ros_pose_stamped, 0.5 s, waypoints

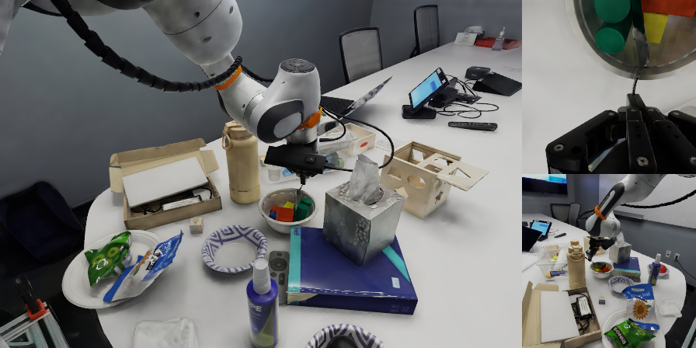R 702 107 84, 26 11 -96, -38 93 1, 2. Camera 128 -324 552, 58 61 -53, 71 -71 -4
pose: {position: {x: 0.7024, y: 0.1072, z: 0.0843}, orientation: {x: -0.190, y: 0.971, z: 0.032, w: 0.140}}
gripper: {position: 0.0023}

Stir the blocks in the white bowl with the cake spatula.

pose: {position: {x: 0.7038, y: 0.1008, z: 0.0793}, orientation: {x: -0.181, y: 0.973, z: 0.025, w: 0.141}}
gripper: {position: 0.0001}
